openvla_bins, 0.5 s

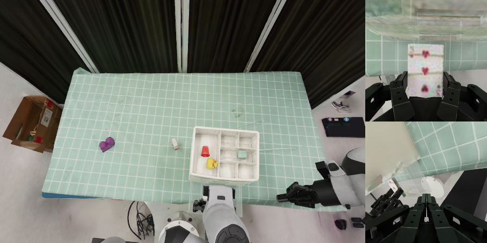R 340 261 659, -70 38 61, 67 65 36, 1. L 102 295 701, 1 16 99, 100 8 -3, 55. Camera 842, 1 -38 -93

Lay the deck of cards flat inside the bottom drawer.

128 128 128 128 128 128 0 128 139 153 128 128 128 44
